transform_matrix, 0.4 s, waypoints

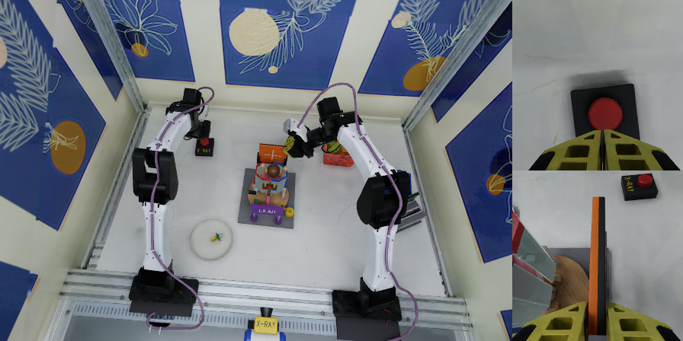R 442 -37 174, 0 78 -62, 100 -3 -3, 10. L 551 279 87, 42 -3 -91, -6 -100 0, 0. Camera -119 40 946, 52 2 -85, 7 -100 2
right matrix: 0.046 0.999 0.001 0.442 0.623 -0.030 0.782 -0.037 0.781 -0.035 -0.624 0.174; gripper: 0.010
left matrix: 0.906 -0.056 0.419 0.551 -0.049 -0.998 -0.027 0.279 0.420 0.003 -0.907 0.087; gripper: 0.000

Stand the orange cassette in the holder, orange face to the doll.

right matrix: 0.048 0.999 0.000 0.442 0.621 -0.030 0.783 -0.037 0.782 -0.038 -0.622 0.174; gripper: 0.023
left matrix: 0.905 -0.058 0.421 0.551 -0.052 -0.998 -0.027 0.278 0.422 0.003 -0.907 0.087
